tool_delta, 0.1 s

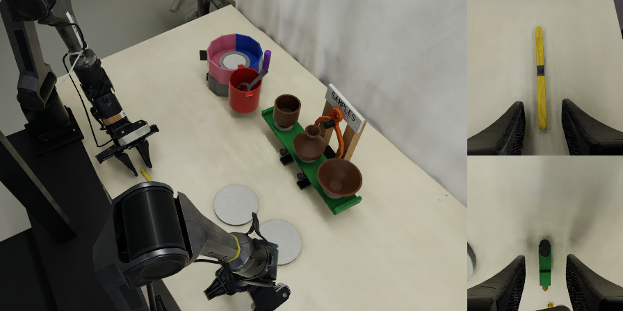R 8 834 270, -18 96 23, -81 -1 -58, 36. L -230 844 547, 39 78 -50, -78 -1 -62, 33. Camera 870, 1 82 57, 100 -1 0

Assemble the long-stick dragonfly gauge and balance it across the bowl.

R502498512501501499499 L505498510501503501499
